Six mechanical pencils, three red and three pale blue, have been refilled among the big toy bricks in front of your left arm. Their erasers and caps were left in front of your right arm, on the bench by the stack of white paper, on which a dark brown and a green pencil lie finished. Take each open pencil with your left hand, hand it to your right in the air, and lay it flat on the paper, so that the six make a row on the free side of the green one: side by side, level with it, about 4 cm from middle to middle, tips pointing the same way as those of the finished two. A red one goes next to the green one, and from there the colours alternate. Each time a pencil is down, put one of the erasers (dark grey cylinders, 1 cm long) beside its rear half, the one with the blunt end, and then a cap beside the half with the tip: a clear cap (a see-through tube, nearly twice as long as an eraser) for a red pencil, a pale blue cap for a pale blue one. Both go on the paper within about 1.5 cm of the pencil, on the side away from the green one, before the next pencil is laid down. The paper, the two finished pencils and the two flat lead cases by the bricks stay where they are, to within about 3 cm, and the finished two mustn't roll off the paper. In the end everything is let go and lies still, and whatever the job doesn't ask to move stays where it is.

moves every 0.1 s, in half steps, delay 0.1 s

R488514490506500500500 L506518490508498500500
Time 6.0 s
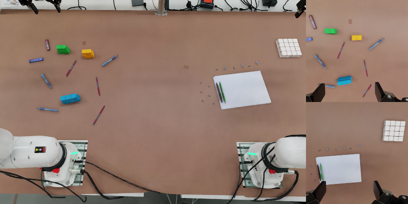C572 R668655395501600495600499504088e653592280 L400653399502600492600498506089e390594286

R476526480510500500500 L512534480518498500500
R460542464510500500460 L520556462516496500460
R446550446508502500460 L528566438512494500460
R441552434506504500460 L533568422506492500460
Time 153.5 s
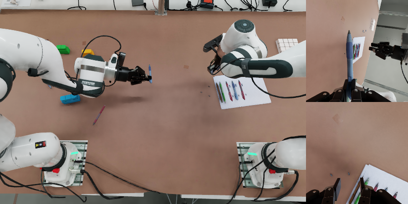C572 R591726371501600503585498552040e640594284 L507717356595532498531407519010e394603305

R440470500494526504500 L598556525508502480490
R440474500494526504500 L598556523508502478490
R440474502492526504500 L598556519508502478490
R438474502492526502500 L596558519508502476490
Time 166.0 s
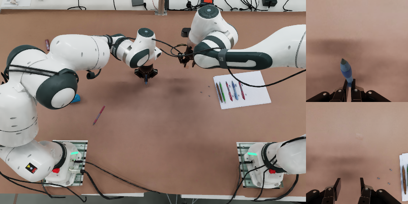C572 R554714372500600500600500498039e632600294 L497752368497598482600503499010e428620311

L528524464444502494490
L530524466444502494490
L532522466446502494490
L532520468448502492490
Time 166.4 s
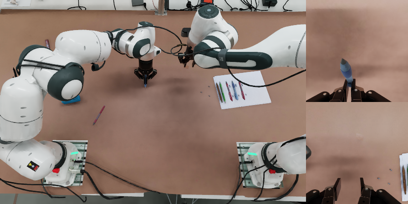C572 R554714372500600500600500498039e632600294 L496754365496591458600504499010e428630319

L532518470454502492490
L532516472458502492490
L530512474466502492490
L530510476472502492490
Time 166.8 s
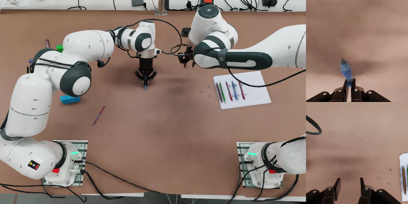C572 R554714373500600500600500498039e632600294 L496756363496581441600505499010e429642325

L530506480480502490490
L528504480484500490490
L526504480488500490526
L524502480490500492526
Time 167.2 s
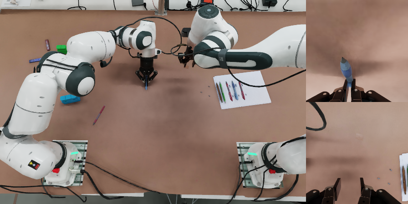C572 R554714373500600500600500498039e632600294 L497757362496577437600504499010e430648327

L522502478490502492526
L522502478490502492517
L516504482492502494500
L510504488494502496500
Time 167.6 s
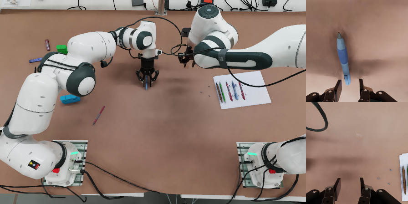C572 R554714373500600500600500498039e632600294 L499757361498576435600502498036e430649328

L504502496
hold
L500496502
L500496500
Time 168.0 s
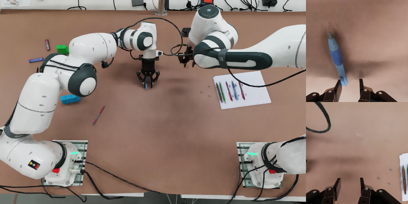C572 R554714372500600500600500498039e632600294 L500758360499574433600500498036e430651328

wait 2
L498494498504500502500
L498490500508500502500
L498484502522500500500
L498480504536500500500
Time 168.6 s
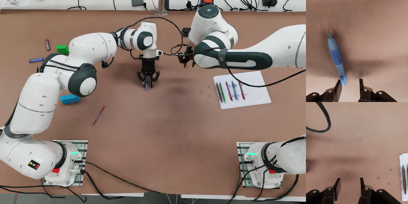C572 R554714372500600500600500498039e632600294 L501757360499575434600499498036e430650328

L490476500548500502500
L476470494556502504500
L462474492560502508500
L454476492562500510500
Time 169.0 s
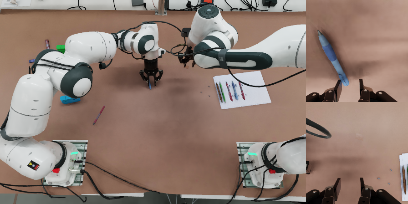C572 R554714372500600500600500498039e632600294 L506756363503586449600495499036e430639323

L450482490562500510500
L452488492560500508500
L454490492556500508500e483406422
L458490494552500506500
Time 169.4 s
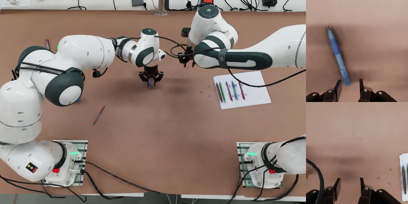C572 R554714373500600500600500498039e632600294 L505755363502597475600497498036e430624313

L462488496544500504500
L464486500538500504500
L468484500528500504500
L472482500518500502500
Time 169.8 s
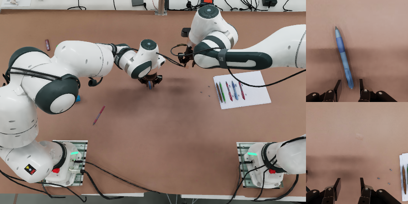C572 R554714373500600500600500498039e632600294 L503756362501600493600499498036e430618306

L476482500512500502500
L476484504510500502500
L478486504510500502500
L480486502510500502500
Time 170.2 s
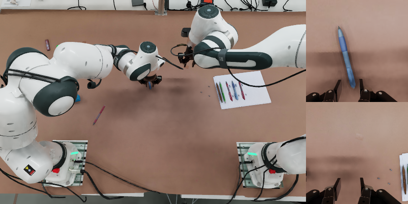C572 R554714373500600500600500498039e632600294 L503755362501600496600499498036e429616305

L482486498508500502500
L486488494
L492492496
hold
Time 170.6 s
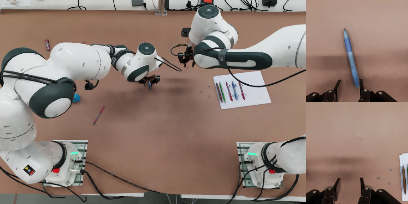C572 R554714373500600500600500498039e632600294 L500754362500600500600500498036e428614303

hold
L502506504
L504506504
L504506504
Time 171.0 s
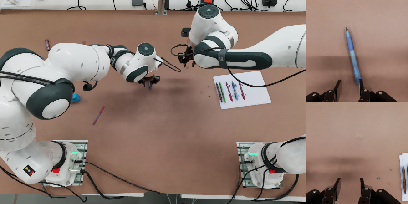C572 R554714372500600500600500498039e632600294 L500753362500600500600500498036e428613302

L506506502
L506506502
L506506502
L506506502
L506506502
L510506508500484500500
L516506514500468500500
L520506518500464500500
L524508522498466500500
L518516516498478500500
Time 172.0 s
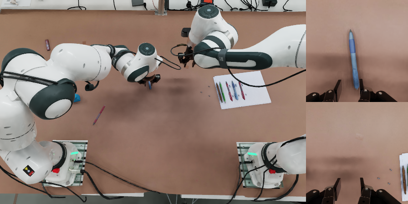C572 R554714372500600500600500498039e632600294 L501754363500600501599500511036e429614302

L514520510496488500500
L508520502496494500500
L506516500496496498500
L506514500
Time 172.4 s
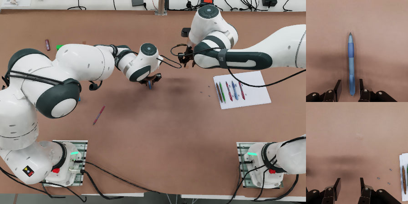C572 R554714372500600500600500498039e632600294 L502757365499600501599501517036e431617304

L506510500
L506508500
L506506500
L506504500
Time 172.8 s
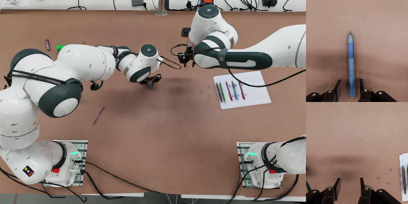C572 R554714372500600500600500498039e632600294 L502758365499600501599501517036e432618304

L506502500
L506502500
L506502500
L508502500
